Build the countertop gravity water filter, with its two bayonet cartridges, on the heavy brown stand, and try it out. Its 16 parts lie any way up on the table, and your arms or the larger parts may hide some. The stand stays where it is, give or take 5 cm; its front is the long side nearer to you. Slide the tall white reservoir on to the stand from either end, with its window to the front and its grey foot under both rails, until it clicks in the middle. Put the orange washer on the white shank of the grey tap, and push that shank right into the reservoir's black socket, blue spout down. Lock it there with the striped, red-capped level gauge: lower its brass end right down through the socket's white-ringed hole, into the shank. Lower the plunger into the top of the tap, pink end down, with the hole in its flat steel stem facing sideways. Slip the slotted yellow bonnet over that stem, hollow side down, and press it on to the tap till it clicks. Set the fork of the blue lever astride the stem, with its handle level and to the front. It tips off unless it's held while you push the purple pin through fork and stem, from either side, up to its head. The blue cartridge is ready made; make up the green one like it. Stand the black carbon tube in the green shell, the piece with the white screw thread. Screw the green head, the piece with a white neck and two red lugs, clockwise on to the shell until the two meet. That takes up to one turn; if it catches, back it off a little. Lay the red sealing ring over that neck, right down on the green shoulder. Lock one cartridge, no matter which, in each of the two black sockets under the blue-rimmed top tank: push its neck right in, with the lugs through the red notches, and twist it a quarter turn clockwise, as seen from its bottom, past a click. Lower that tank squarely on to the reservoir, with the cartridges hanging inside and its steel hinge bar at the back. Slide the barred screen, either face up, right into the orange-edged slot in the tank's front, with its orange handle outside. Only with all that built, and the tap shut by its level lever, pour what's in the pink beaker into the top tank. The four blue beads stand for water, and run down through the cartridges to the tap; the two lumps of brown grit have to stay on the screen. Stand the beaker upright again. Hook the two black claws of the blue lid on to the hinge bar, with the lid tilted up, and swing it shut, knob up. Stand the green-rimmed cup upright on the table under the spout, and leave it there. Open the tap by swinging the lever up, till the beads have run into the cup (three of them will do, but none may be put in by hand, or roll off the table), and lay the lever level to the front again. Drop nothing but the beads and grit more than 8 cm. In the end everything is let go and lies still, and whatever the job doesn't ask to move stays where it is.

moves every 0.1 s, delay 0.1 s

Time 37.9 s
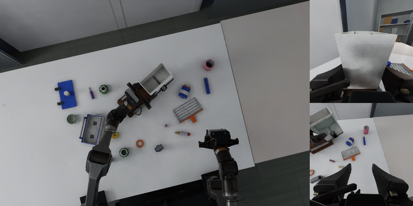C581 R566819270495576565600499508059 L496845327575498566566500425076

L486506498
L486507499
L487507500
L487507500
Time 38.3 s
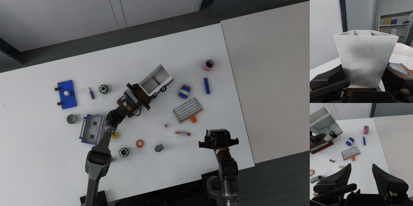C581 R566819270495576565600499508059 L496844327575497566566500425076

L487507501
L487507501
L487507500
L487507500
L487507501
L487507501
L487507501
L487507501
R497502502498498502500 L489506501
R494504503496496504500 L491504501499499500490
R482511509493492508500 L493503501
R471516516491489511500 L496501502
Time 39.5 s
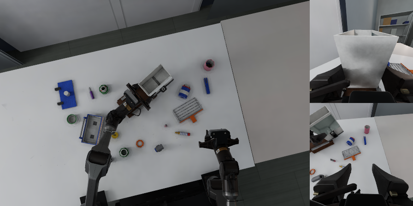C581 R565820270492577563599502510059 L496844327575497566566500425076

R474513515493491510500 L496501502
R473513517494492510500 L497499502500499500490
R471515520493492510500 L499498502
R469514522494492510500 L501497503
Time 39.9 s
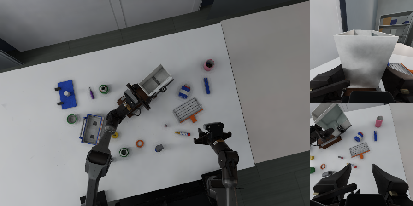C581 R557827274477582552597515519059 L496844327575497566566500425076

R467515523495492510500 L501497504
R465517523494491510500 L502498504498499502490
R465516523494491510500 L502499505498499502490
R464517523494491510500 L503500505497499503490
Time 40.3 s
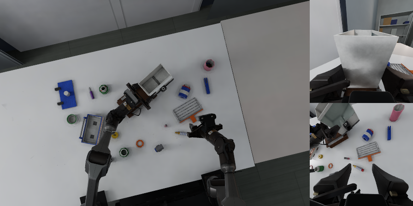C581 R547834280464584541593528525059 L496844327575498566566500425076

R463517523494492510500 L504498505497499503490
R464518523494492510500 L504498505497499503490
R464518523494491511500 L505497505498499503490
R463519522494491511500 L505496504498499503490
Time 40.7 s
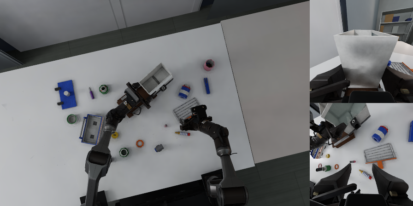C581 R536841287451582530587541529059 L496846328574503567567499426076

R463518519493491511500 L506496504498500503490
R464517517493490511500 L506496504498500503490
R466515515493490511500 L506496504498499503490
R470513512494491510500 L506496503498499503490
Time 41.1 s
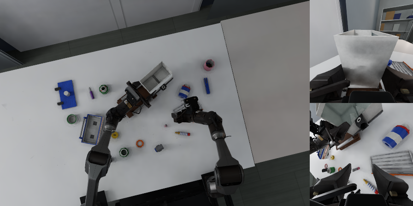C581 R527848294440578519579552532059 L496846329574506567567499426076

R474510509495493508500 L505496503498499503490
R478507507495493507500 L504496503499499503490
R481505505495493507500 L505496503
R484504504495493507500 L505496503499499502490
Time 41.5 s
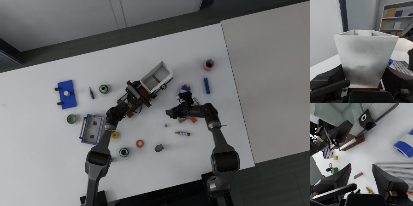C581 R520852298433574510572560534059 L496846330574510567567500426076

R486503502496494506500 L505495503
R487503502496495506500 L505496503
R488502502497495506500 L506496502499499502490
R489501502497496505500 L506496502
